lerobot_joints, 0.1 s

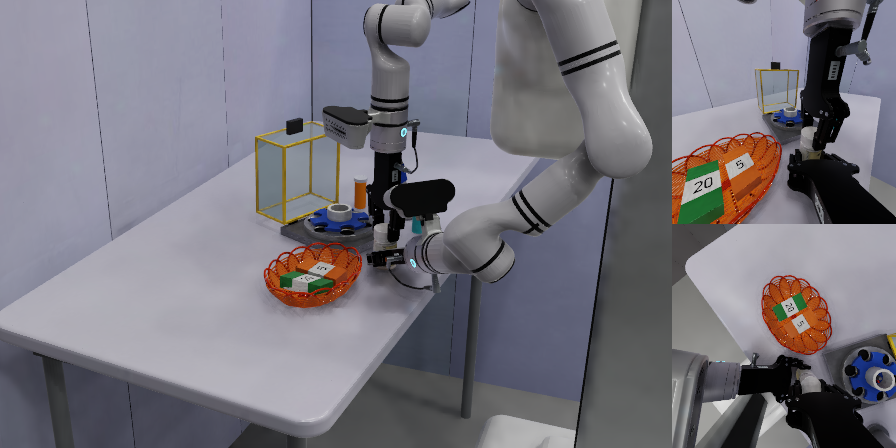R joints 86 126 -135 -60 -118 -82 212, 228 70 67, 0 -1 -100, 79 -62 0, 37. L joints 31 -123 104 69 76 53 -51, 226 73 20, 61 -67 -43, -74 -67 0, 38. Camera -151 1232 592, 34 -85 -39, -93 -37 1
{"right_j1.pos": 85.8, "right_j2.pos": 126.0, "right_j3.pos": -134.5, "right_j4.pos": -59.8, "right_j5.pos": -117.9, "right_j6.pos": -82.1, "right_j7.pos": 212.5, "right_grip.pos": 58, "left_j1.pos": 31.2, "left_j2.pos": -122.5, "left_j3.pos": 104.1, "left_j4.pos": 69.4, "left_j5.pos": 75.6, "left_j6.pos": 52.6, "left_j7.pos": -50.9, "left_grip.pos": 59}

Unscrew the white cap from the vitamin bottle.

{"right_j1.pos": 87.4, "right_j2.pos": 123.8, "right_j3.pos": -138.1, "right_j4.pos": -60.5, "right_j5.pos": -113.6, "right_j6.pos": -79.1, "right_j7.pos": 195.2, "right_grip.pos": 39, "left_j1.pos": 31.2, "left_j2.pos": -122.5, "left_j3.pos": 104.1, "left_j4.pos": 69.4, "left_j5.pos": 75.6, "left_j6.pos": 52.5, "left_j7.pos": -50.9, "left_grip.pos": 32}
